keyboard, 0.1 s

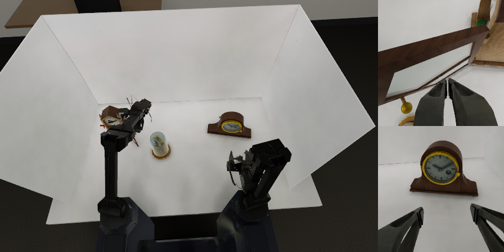R 230 942 427, -3 33 94, 100 0 3, 66. L -337 988 585, -49 82 -30, -17 25 95, 0. Camera 1092, -2 85 53, 100 2 0

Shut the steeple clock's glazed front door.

L> a5 f1 s4 e4 j1
